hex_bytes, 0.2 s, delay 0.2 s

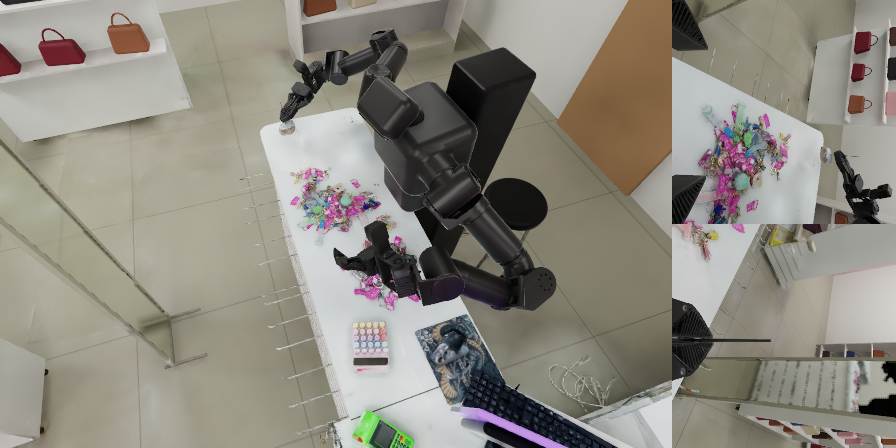R -214 1101 1274, -58 37 -73, -77 5 64, 2. L 36 979 609, -49 50 72, 83 0 56, 102. Camera 1226, 0 83 56, 100 0 0

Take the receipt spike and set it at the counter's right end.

72B8917F97A08617E8FFF80080080080080080000D
